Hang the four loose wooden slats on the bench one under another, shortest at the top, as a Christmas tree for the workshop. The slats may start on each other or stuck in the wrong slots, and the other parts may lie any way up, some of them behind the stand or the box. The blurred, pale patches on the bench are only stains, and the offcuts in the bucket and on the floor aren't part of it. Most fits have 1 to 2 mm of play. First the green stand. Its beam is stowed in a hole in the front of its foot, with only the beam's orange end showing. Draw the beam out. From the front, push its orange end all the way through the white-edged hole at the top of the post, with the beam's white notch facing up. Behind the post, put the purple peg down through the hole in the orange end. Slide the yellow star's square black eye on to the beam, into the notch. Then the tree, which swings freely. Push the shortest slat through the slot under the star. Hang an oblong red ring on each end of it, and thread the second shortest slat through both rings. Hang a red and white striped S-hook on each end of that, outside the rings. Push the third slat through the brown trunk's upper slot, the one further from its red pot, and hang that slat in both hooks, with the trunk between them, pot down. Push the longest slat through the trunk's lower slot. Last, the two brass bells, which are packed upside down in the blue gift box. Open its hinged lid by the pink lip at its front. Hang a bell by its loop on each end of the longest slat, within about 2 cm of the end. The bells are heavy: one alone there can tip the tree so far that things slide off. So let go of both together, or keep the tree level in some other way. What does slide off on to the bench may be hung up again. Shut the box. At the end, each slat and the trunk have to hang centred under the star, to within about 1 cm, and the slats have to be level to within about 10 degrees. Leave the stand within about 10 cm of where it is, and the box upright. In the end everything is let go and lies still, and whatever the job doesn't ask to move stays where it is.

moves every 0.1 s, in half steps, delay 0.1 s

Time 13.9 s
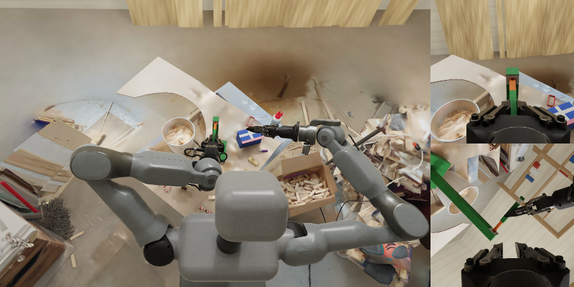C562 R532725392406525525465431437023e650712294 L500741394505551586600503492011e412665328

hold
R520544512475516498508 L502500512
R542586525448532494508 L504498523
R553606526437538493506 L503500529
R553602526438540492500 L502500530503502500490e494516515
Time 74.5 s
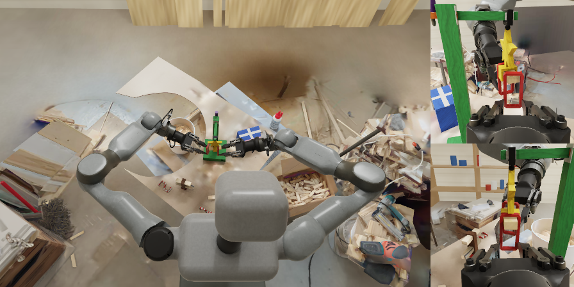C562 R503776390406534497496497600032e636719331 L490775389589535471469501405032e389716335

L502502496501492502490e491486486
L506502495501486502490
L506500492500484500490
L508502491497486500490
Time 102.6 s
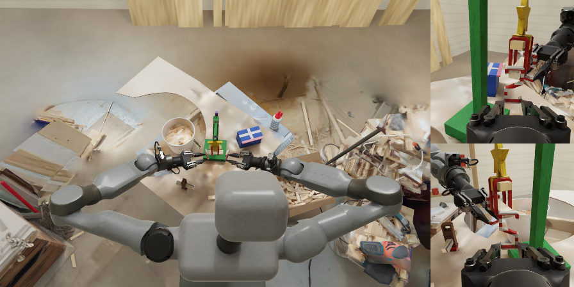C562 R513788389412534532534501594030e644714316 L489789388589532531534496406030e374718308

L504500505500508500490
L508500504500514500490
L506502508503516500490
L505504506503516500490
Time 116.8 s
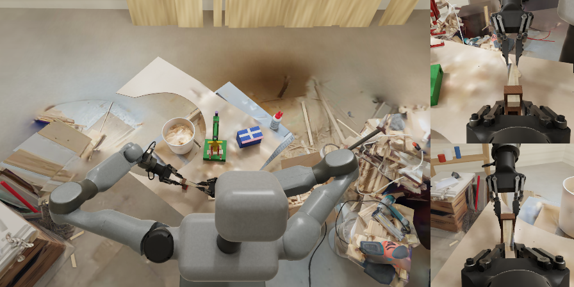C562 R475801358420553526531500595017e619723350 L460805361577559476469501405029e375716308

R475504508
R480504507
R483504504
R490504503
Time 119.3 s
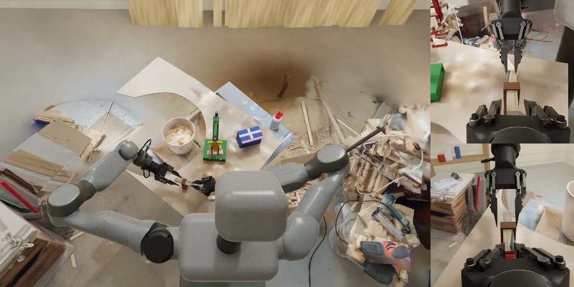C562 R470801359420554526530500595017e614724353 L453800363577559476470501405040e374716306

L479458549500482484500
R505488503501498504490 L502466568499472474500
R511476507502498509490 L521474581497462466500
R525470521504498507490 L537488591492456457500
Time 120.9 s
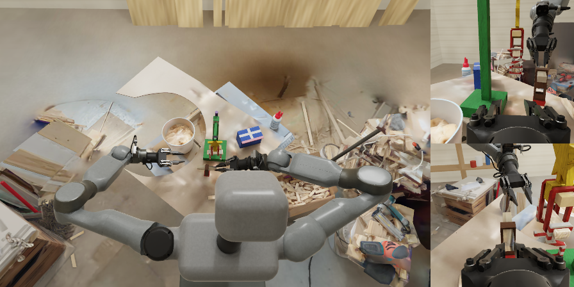C562 R501787375413550505507501600017e639714326 L461792388597523511511500401040e375722310

R558478548502492499490e510502481
R538486533e507506489
R514492520
hold
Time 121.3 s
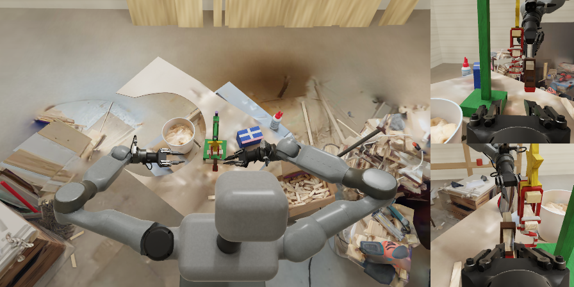C562 R509785381414550502503501600017e640714323 L461792388597524511511500401040e375722309

hold
hold
hold
hold
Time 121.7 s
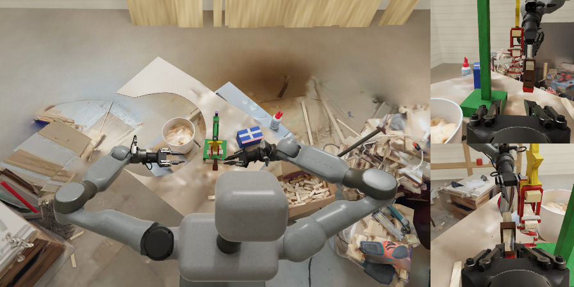C562 R509785381414550502503501600017e640714324 L461792388597524511511500401040e375722309

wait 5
R498500510500500497490
R498500520500500494490
R496498524
R497498521500500497490
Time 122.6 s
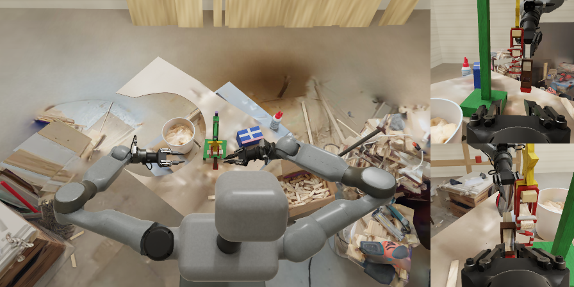C562 R509785384415552503503500600017e639713325 L461792388597524511511500401040e375722309

R499500517
R499500517
R498500510
hold
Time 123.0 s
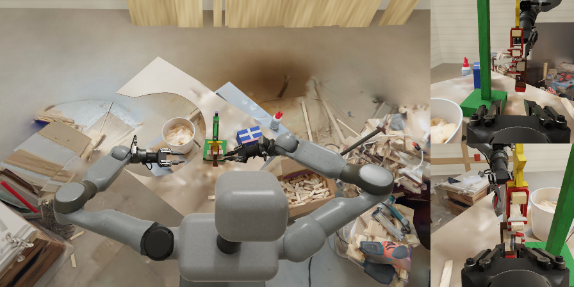C562 R509785387415553503504500600017e638712327 L461792388597524511511500401040e375722309

hold
hold
R500500506
R501500510
R502500514
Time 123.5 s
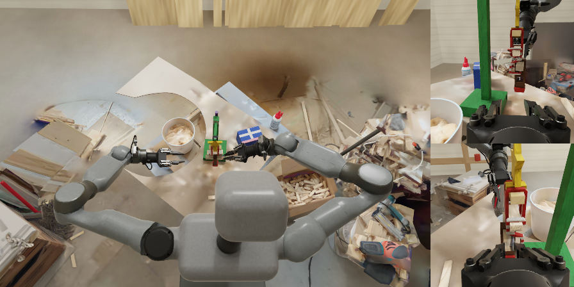C562 R509785388415553503503500600017e637712328 L461792388597524511511500401040e375722309

R499498514
R499500514
R499500511
R501502510
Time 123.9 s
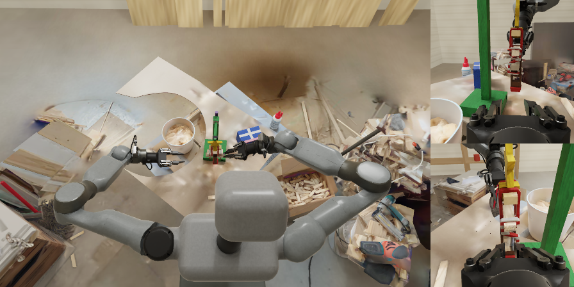C562 R509785391415553503503500600017e637712329 L461792388597524511511500401040e375722309

R499502508
R501504507
R500504506
R500504503
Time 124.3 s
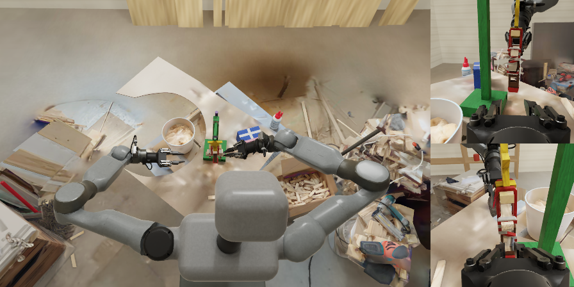C562 R509786392415553503503500600017e636712330 L461792388597524511511500401040e375722309

R500504503
R500504500
R500506500
R500506497
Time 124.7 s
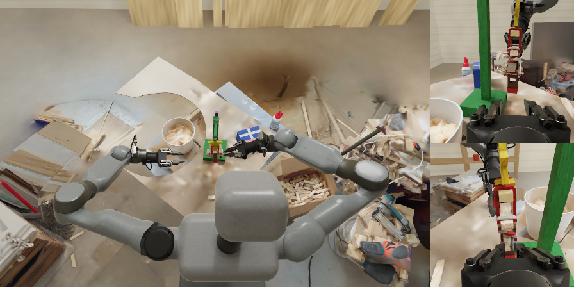C562 R508786392415553503503500600017e636712331 L461792388597524511511500401040e375722309

R500508494
R502506496
R502504496
R503504500
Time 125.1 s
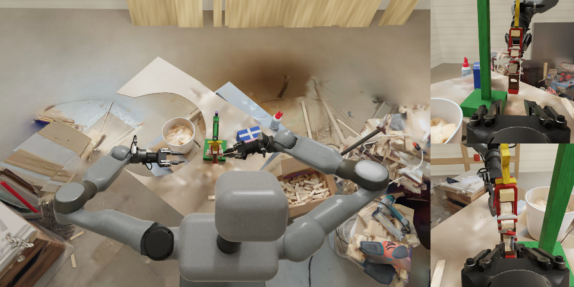C562 R508787392415553503503500600017e636713331 L461792388597524511511500401040e375722309

R503504500
R503504500
R503504500
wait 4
R500500497
R500502494498500501490
R499502490
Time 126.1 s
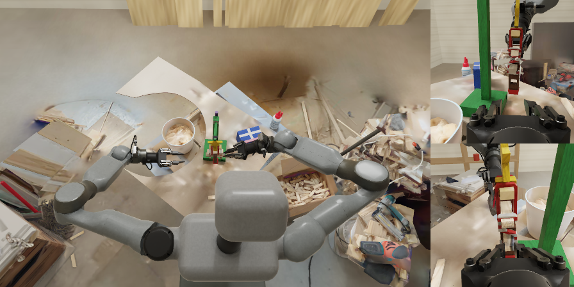C562 R509787391415553503503500600017e636713330 L461792388597524511511500401040e375722309

R499502490
R499502493498500501514
R499500496500500500512
R499500498500500500510
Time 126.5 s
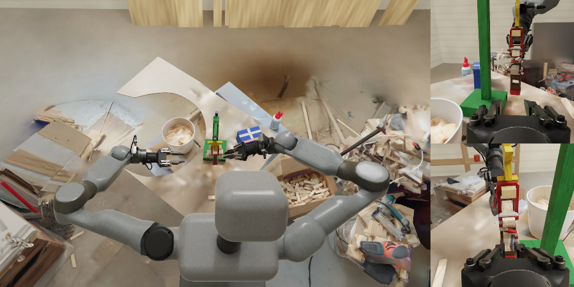C562 R509788390415552503504501600025e636713330 L461792388597524511511500401040e375722309

hold
hold
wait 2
R516490497
R533480499
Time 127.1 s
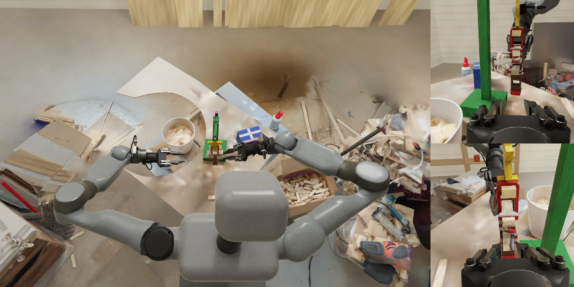C562 R509787390415552502503501600027e637713328 L461792388597524511511500401040e375722309

R545482491500500497500
R548488483
R543510458500498494508
R539532441501496492508
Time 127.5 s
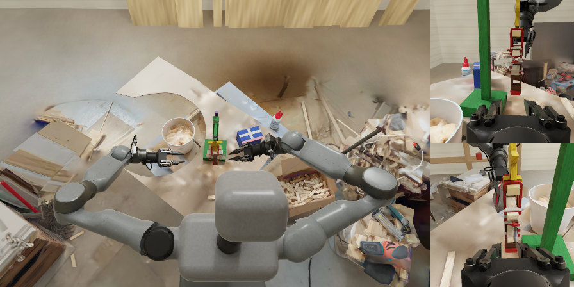C562 R518786386416555502502500600029e641713321 L461792388597524511511500401040e375722309

R526556416501494489506
R518572404501494486500
R515578393500494487500
R515580393500494487500
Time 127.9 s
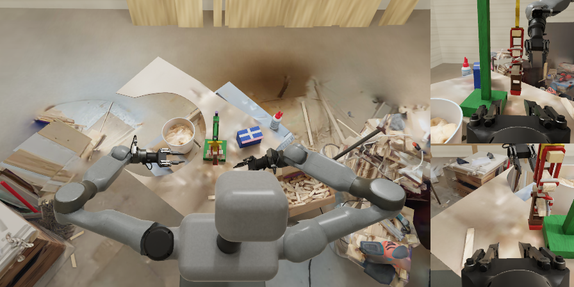C562 R523799369422563499497498600035e645716312 L461792388597524511511500401040e375722309

R515580393500494487500
R512580393500492487500
R506548432498496491500
R500516472
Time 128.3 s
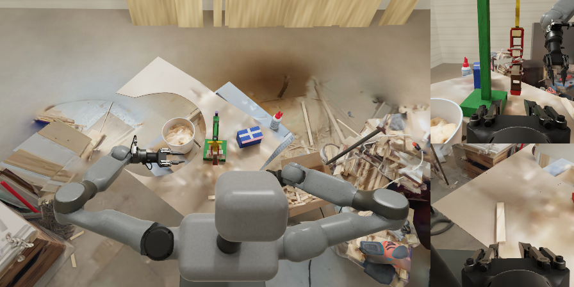C562 R525813350428569496493499600035e648719306 L461792388597524511511500401040e375722309

hold
hold
hold
R487514500 L558512501500508494500
R472528500500498500500 L615522503500516487500
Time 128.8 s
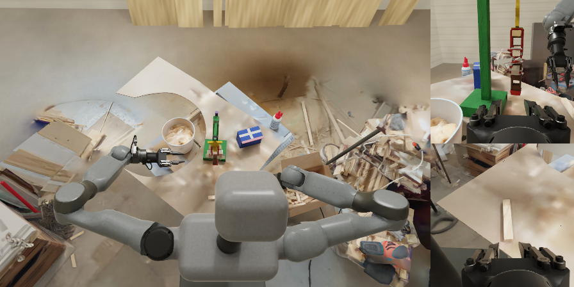C562 R524814351428569497494498600035e647720308 L463793389597522510510500401040e377723314

R466534494 L649528500498522486500
R470534492 L642530504498520486500
R474528493 L583520503501512492500e534538553
R476524494 L525510502e506526508
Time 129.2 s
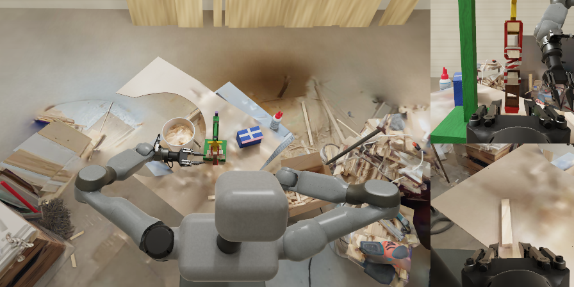C562 R518820350428570496493498600035e644719316 L490797388599513495495500400040e385727330

R486514496 L494500508
R495506497
R498500501502498499465
R500500503502498499465
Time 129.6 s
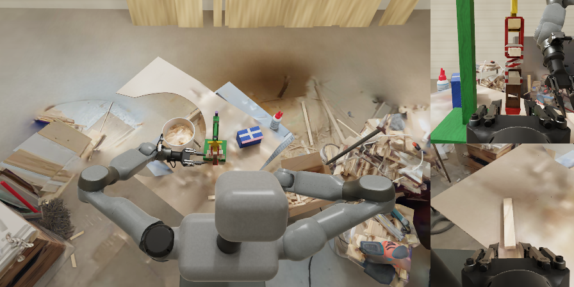C562 R517822350428570495492499600025e643720320 L489798390599513497497500400040e386729330

R500498503500500500476
R501498502500500500485
R500498500500500500485
R500500500500500500485
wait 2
R504478505500500503490
R506456508500502506490
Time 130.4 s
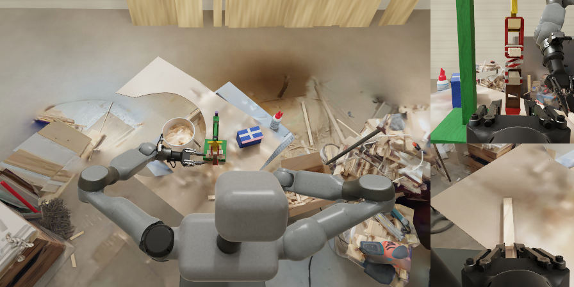C562 R517821350428570494491499600016e643720318 L489798390599513497497500400040e386729330

R520452530497508515490
R537460544494510524490
R563482572489518533490
R575492586488522542490
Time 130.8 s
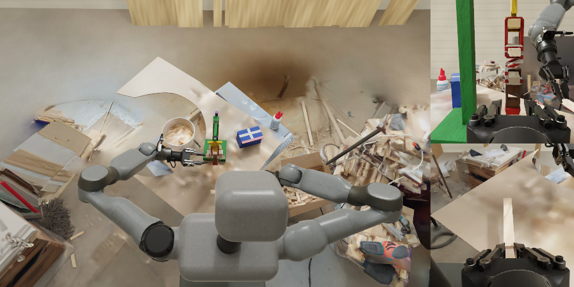C562 R522810357416555495496502600016e646721311 L489798390599513497497500400040e386729330

R571506594490530532490
R556506594494532521490
R515488592504536505490
R490480597511542488490
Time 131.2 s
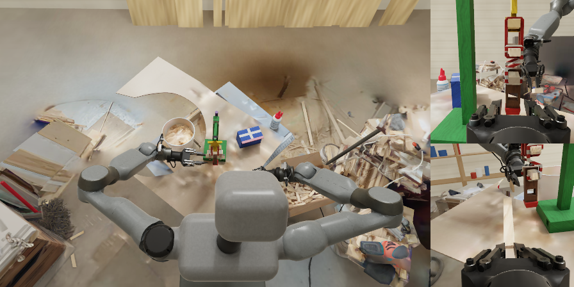C562 R533811378410542515519506598016e647723308 L489798390599513497497500400040e386729330

R477472548509522492490
R486482509
hold
hold
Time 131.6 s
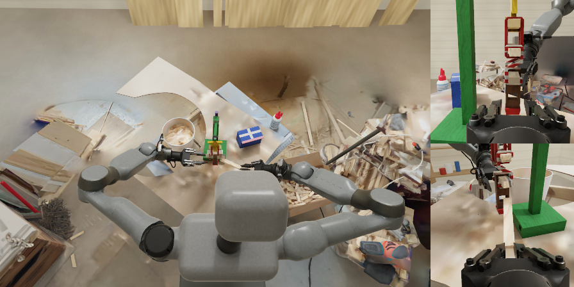C562 R530807384414544525529501596016e648723307 L489798390599513497497500400040e386730331

hold
R496502498502500499490 L517502499
R489500496502500496490 L533506499
R491498495 L539506496500500497500
R492496496 L535506495
L529506497
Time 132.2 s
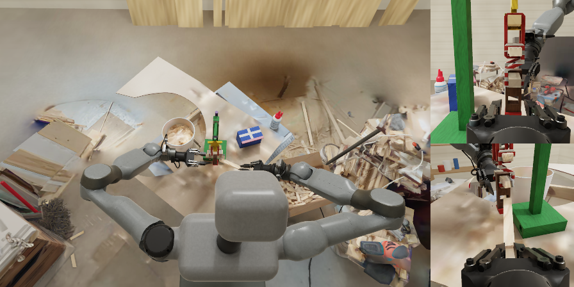C562 R529807383415545526529500596016e648722307 L496799389599513497497500400040e387730333

L527504498
L514502498
hold
L498502501500500500460
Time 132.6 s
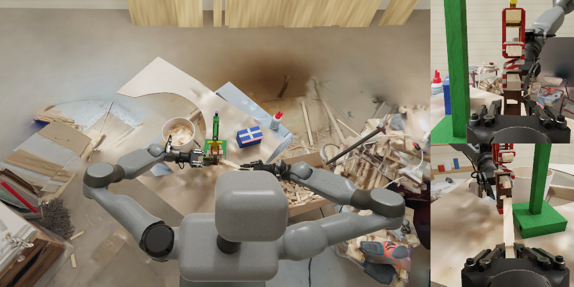C562 R528807383415545526529500596016e648722307 L499799389599512496496500400040e389731334

L497502503500500500460
L497502503500500500471
L498500501500500500472
L498500501500500500472
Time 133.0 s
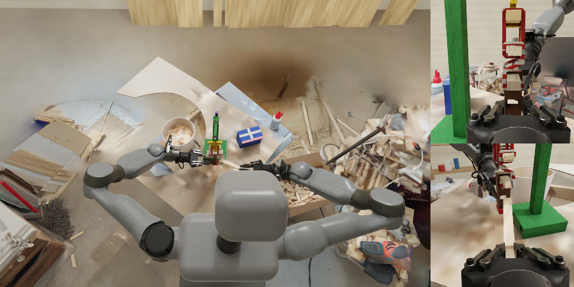C562 R528807383415545526529500596016e647722308 L499799389599512496496500400029e389731334

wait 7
R494500500498500501490
R487500500497498503490
R484500500
R486500502
R490502498
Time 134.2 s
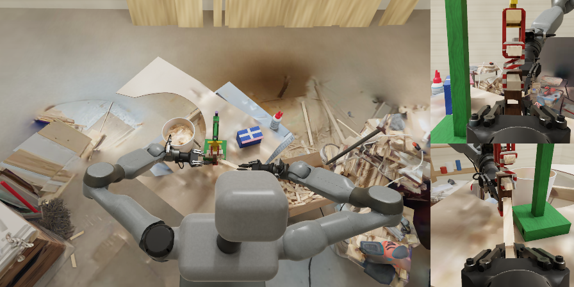C562 R526807384414545525528501596016e647722310 L499799389599512496496500400029e389731334

R496506493
R499508490
R499508490
R500500497495494494490
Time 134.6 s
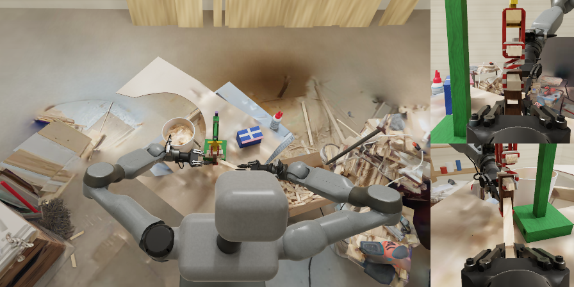C562 R525807383414544525528501596016e646722311 L499799389599512496496500400029e389731334

R502492506494488487490
R499480514496484483490
R497478515497484481490
R496476517499484483490
